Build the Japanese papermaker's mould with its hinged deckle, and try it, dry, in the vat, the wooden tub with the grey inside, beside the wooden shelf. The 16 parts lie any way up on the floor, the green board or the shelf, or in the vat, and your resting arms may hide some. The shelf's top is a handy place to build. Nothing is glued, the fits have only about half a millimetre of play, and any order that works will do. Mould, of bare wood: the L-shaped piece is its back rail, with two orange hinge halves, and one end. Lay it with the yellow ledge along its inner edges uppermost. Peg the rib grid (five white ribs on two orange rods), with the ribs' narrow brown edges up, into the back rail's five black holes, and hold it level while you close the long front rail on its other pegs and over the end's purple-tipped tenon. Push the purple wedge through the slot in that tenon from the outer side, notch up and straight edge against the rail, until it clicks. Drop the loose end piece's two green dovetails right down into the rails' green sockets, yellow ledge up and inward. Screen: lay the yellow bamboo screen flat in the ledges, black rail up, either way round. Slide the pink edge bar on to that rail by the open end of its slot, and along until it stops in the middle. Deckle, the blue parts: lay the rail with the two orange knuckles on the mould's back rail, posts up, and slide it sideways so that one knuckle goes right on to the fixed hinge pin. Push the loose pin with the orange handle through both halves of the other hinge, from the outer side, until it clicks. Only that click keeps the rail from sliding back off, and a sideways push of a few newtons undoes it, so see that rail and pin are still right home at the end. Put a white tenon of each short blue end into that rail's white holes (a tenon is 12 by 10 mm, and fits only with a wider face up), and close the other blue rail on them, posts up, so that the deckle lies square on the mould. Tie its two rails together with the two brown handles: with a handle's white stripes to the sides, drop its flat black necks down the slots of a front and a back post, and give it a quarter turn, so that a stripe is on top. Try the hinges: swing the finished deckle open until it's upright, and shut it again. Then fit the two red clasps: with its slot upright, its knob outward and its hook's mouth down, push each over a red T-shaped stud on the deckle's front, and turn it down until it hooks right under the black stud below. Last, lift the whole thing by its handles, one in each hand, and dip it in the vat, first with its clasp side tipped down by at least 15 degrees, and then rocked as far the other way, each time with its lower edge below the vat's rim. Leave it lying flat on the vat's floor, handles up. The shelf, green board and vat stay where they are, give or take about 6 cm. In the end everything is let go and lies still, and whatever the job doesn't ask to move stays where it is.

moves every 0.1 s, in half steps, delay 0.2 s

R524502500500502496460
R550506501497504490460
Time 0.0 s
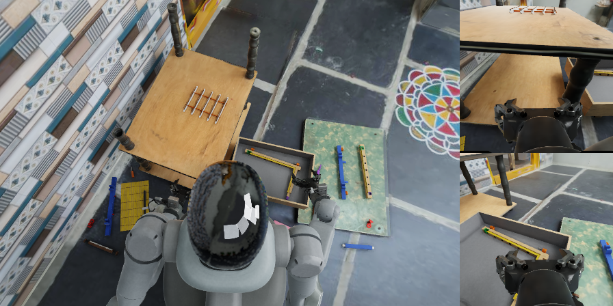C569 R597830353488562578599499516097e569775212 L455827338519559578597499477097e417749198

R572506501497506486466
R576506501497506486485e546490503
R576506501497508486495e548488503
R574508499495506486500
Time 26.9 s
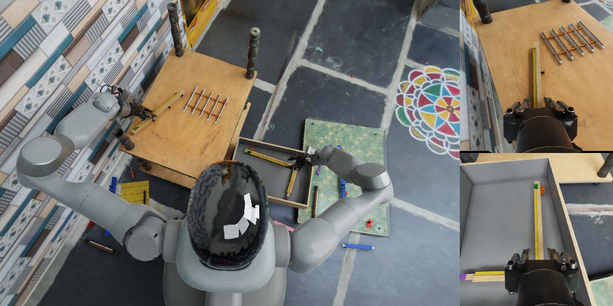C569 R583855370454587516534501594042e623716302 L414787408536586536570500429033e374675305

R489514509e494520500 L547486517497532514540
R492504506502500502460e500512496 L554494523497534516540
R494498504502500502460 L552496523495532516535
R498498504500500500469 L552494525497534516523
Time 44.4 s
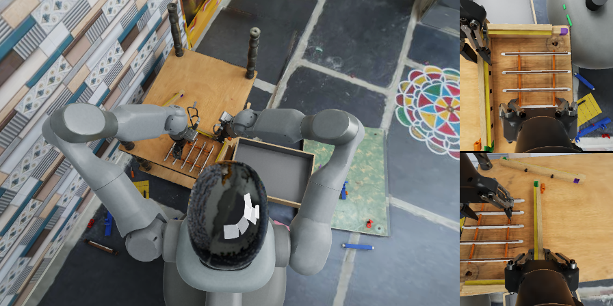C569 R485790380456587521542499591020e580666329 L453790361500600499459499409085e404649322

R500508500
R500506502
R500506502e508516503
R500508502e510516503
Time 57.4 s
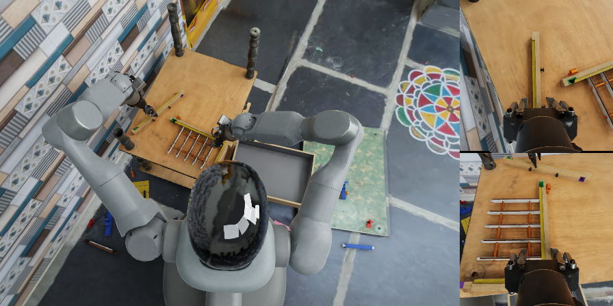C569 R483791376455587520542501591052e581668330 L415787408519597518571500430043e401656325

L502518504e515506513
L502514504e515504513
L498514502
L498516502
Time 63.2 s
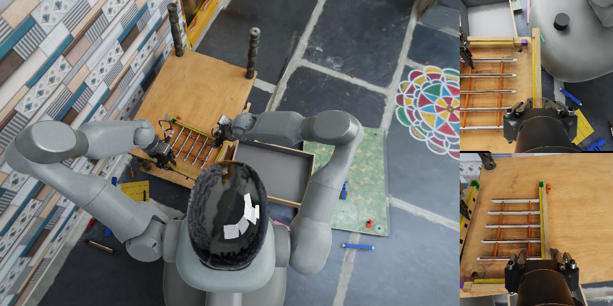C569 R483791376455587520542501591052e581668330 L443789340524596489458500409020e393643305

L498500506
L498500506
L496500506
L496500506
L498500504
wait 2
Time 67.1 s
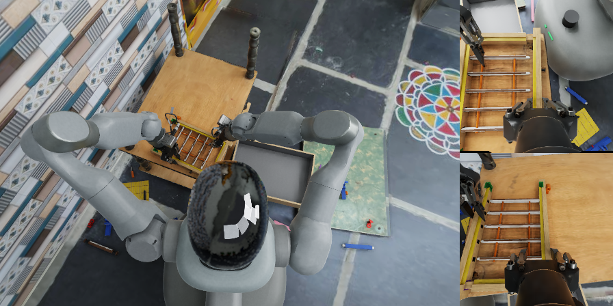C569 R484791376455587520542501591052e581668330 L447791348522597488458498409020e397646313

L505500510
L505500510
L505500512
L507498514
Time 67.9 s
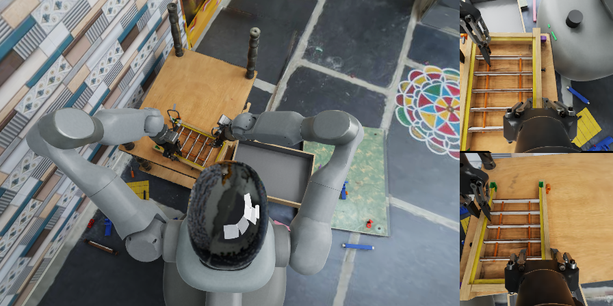C569 R484791377455587520542500591052e581668330 L449791352522597487458498409020e400647316

L507498514
R496498496 L507498512
R496498496 L505496512
R496498496 L505496512
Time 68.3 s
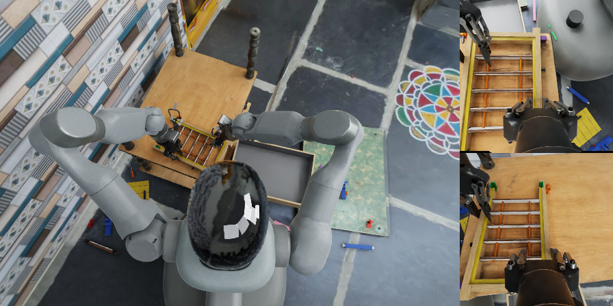C569 R484791377456587521542500591052e581668330 L449791353522597487458497409020e400647317

R496498494 L505496510
R496498494 L505498510
R496500494 L505498510
R496500494 L505496510
R498500496 L505496510
R498502498 L505498510
R498500498498498500514 L505498510
R498502496498498500514 L505498510
R498502496498498500512 L505498510
R504504500 L505498508
R506504502 L504498504
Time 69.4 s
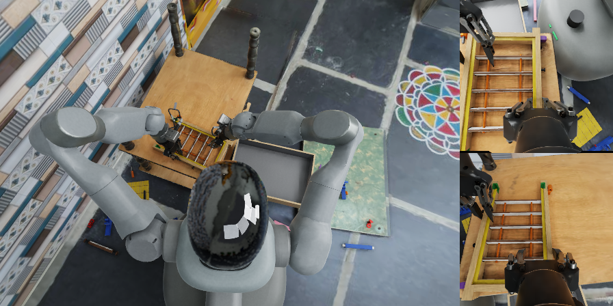C569 R483790377455587519541501591063e581668330 L449791353522597487458498409020e400647317

R504504500 L502498504
R504504500
R516482495
R527460488
R556448498498508498500
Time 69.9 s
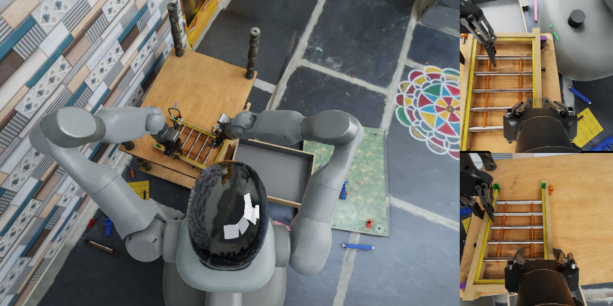C569 R484789377455587519541501591066e583667328 L450791354522597488458498409020e400647317

R579448511496516498500
R588468530496520496468
R584492535494520496468
R581502537494522494477e507474482
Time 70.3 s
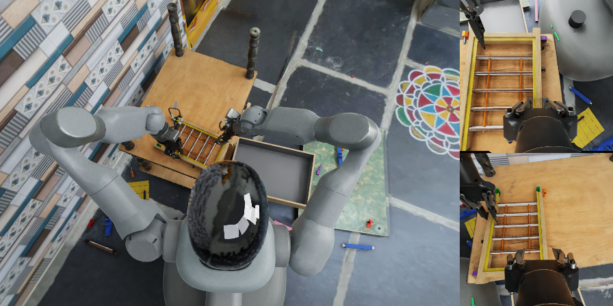C569 R495778378456588520548504588057e589660322 L450791354523597488458499409020e400647317

R558502528496516496494e489466487
R560514524498512494500
R574528521494516492500
R584528527492522493500
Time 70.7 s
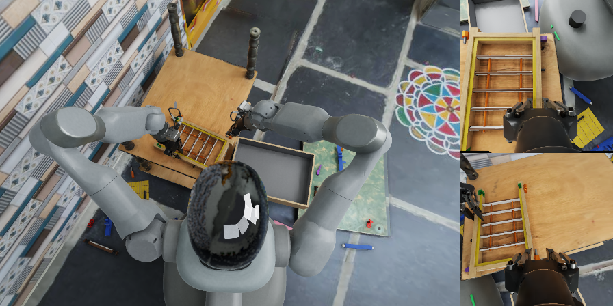C569 R505778382459589521556506582034e591656319 L450791354523597488458499409020e400647317

R559520518496516496500e494488496
R559526514496514496500e488486499
R573536509494516492500
R583544513492518493500
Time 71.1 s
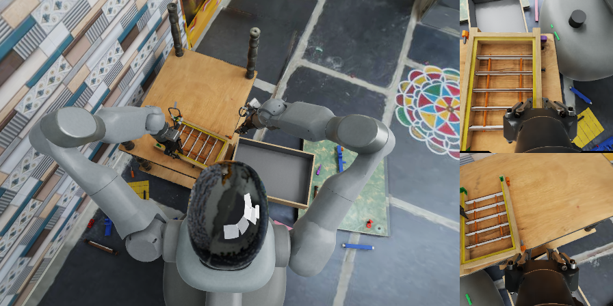C569 R516782386463590521565509575034e592656318 L450791354522597488458499409020e400647317

R559532508494514494500
R559532508494514494500e492498505
R569536508494516494500e490498505
R585542511494518492500
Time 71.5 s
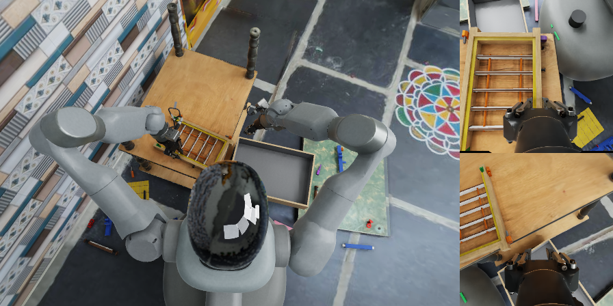C569 R526787387466592520572512568034e592657319 L450791354522597488458499409020e400647317

R559528508496514494500
R560532504494514494500
R570536506494516494500e496508506
R584544505492520493500e497510508
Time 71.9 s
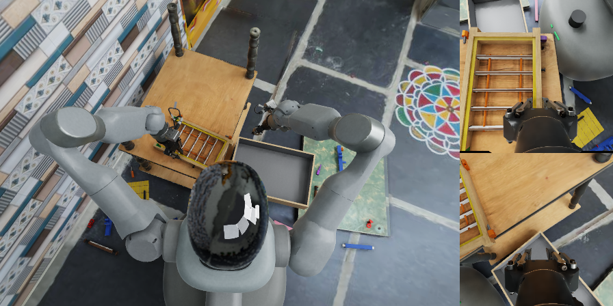C569 R536792388470593520578512561034e592657319 L450791354522597488458499409020e400647317

R562532502494512492500
R558530502496512494500
R568534502494516494500
R586542501492520493500e501516508
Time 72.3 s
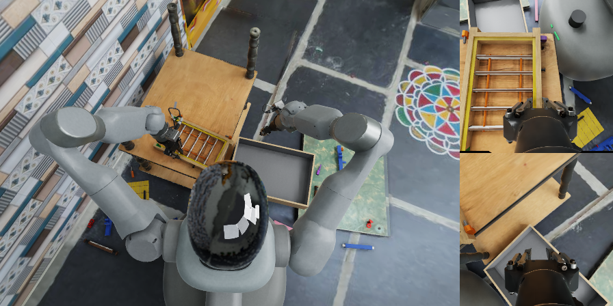C569 R547798389474595519584513552034e592659320 L450791354522597488458499409020e400647317

R562530502496514494500e491504509
R562530500496512494500
R570536496494516494500
R584540497494520492500
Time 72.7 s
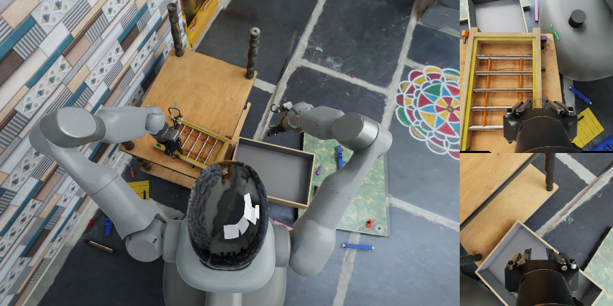C569 R557804390478596518590513543034e593662321 L450791354522597488458499409020e400647317

R562528498496514494500
R562526496496512494500
R574532493496516494500e497514508
R588540490494520492500e499518510
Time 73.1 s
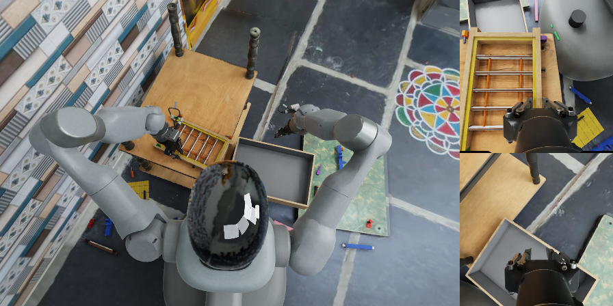C569 R568809390481597517594512533034e594665322 L450791354522597488458499409020e400647317

R564528492494512492500
R560526492496512494500
R574530491496516494500
R589538486494520492500e508524505
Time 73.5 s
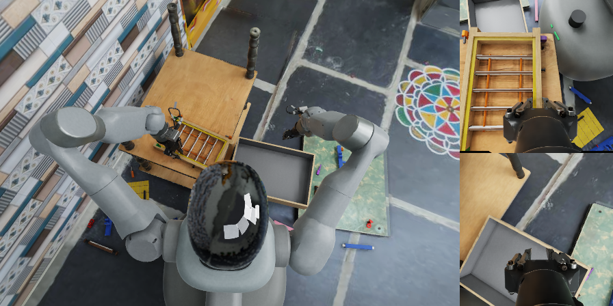C569 R578814389485598516597512523034e594668323 L450791354522597488458499409020e400647317

R564524492496514494500e497514508
R563522490495512492500
R571528487495514492500
R587534482495518492500
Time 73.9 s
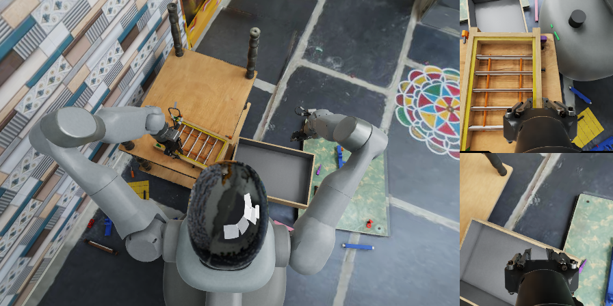C569 R589819388488598515599510513034e596671324 L450791354522597488458499409020e400647317

R565522486496514494500
R565520484496514494500
R573526483496516494500
R589532476495518492500
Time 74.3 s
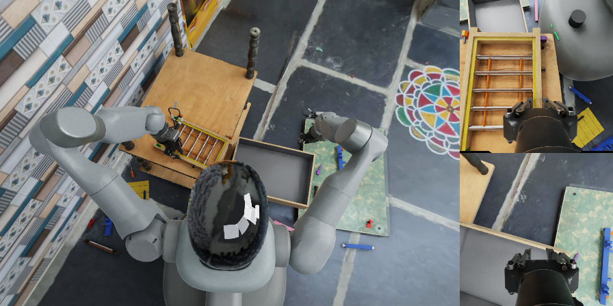C569 R600823387492599514600508503034e598676324 L450791354522597488458499409020e400647317

R565520484497512492500
R565518482497512492500
R573524479496516494500
R588528472494520492500
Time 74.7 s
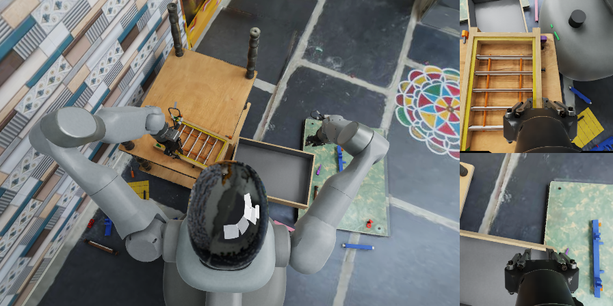C569 R610827385495599513600506494034e601679323 L450791354522597488458499409020e400647317

R565518480498512494500
R563518480498512494500e527522484
R572524473495516492500
R582528469495518492500
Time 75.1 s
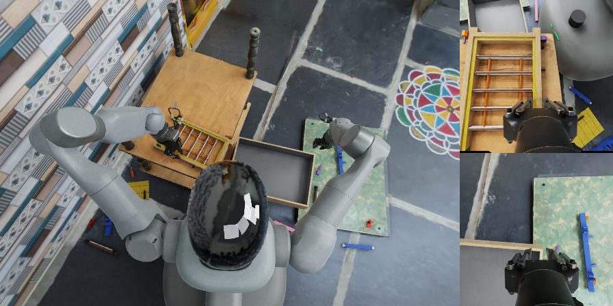C569 R623831382499599512599503483034e605684322 L450791354522597488458499409020e400647317

R557518478498512494500
R548530469496512494500
R547544459494514496500
R555554448492514497500e531550480
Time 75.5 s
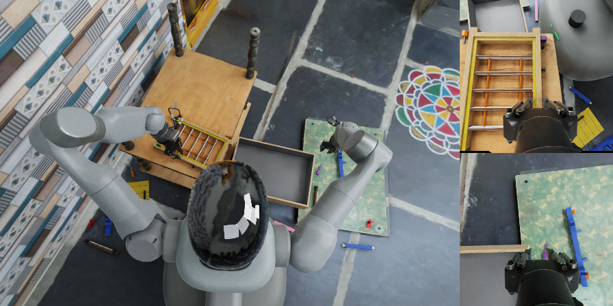C569 R632836378503599510596500473034e609689320 L450791354522597488458499409020e400647317

R542532467496510496500e529534478
R518534469496508500500
R504544464494506500500
R505550454492504501500
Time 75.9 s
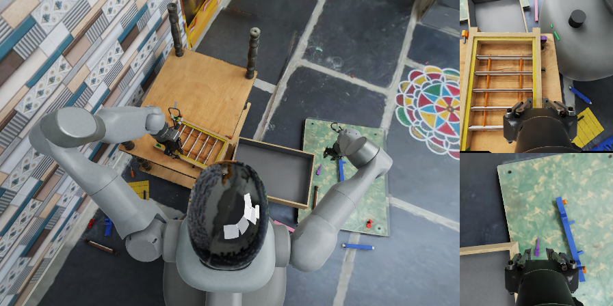C569 R638844372503600508594499466034e612697318 L450791354522597488458499409020e400647317

R508538465494502500500e513534487
R509524477e515524485
R505518482496504500500
R503518482
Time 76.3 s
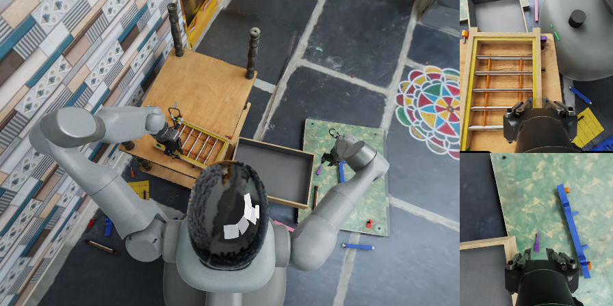C569 R636852366502600504594500465034e612702317 L450791354522597488458499409020e400647317

R501518480494502500500
R501516482
R503514486e507514492
R501514486e509514489
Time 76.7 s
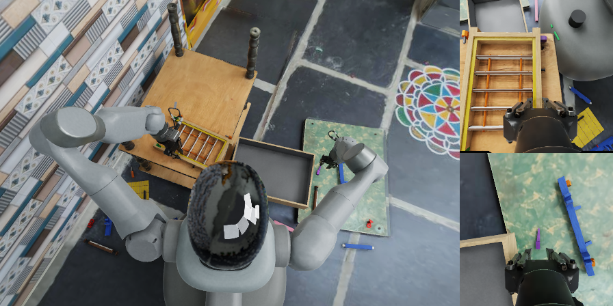C569 R635855364500600502593501463034e613704316 L450791354522597488458499409020e400647317

R501514484496502500500
R503514482
R507508488
R507504492
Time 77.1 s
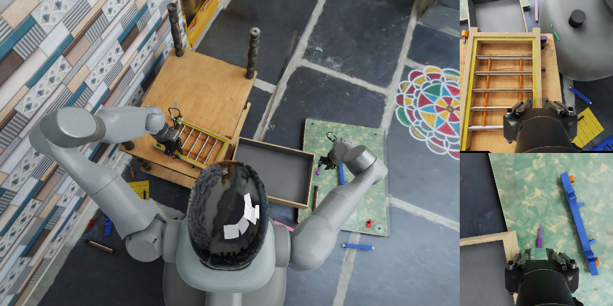C569 R633857363499600501593501463034e614706315 L450791354522597488458499409020e400647317

R509502491
R509502491
R509502491
R509502489
R509502489
R509502491
R509502491
R509502491
R507502492
R507502492
R505502492
R506502494
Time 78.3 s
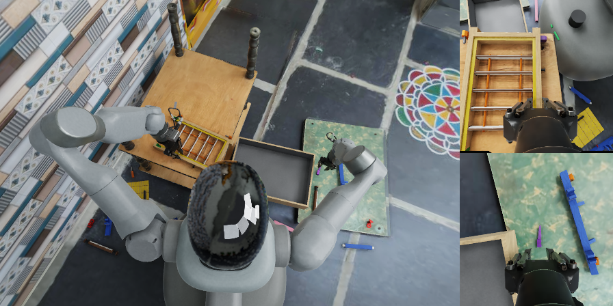C569 R633858363500600501593501463034e614707315 L450791354522597488458499409020e400647317

R506502494
R506502494
R506502494
R506502494
R504502496
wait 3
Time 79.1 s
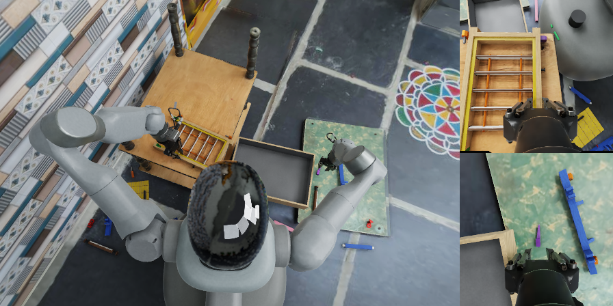C569 R634858362500600501593500463034e614708315 L450791354522597488458499409020e400647317

R512514495502500500500
R524526494504502500500
R510540497
R496542504498502500500
R483540511
R485530517e492542495
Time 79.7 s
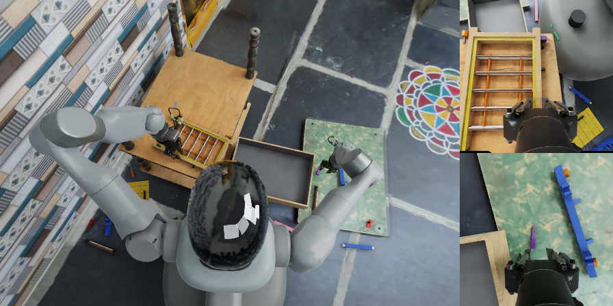C569 R636865360500600500592500462034e613714315 L450791354522597488458499409020e400647317

R491514511e503524490
R495512508
R502514504
R498518500
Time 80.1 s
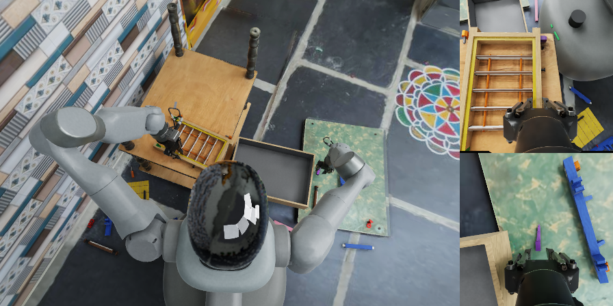C569 R634870362500600500593500462034e611720315 L450791354522597488458499409020e400647317

R494514506
R496514506
R496514504
R496514504
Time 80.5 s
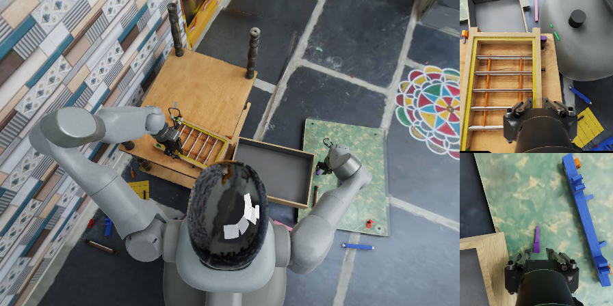C569 R635873361501600500592500462034e610724314 L450791354522597488458499409020e400647317

R494506504500502502465
R494502506500502502465
R496500506500500500477
R496500504500500500488e506502494
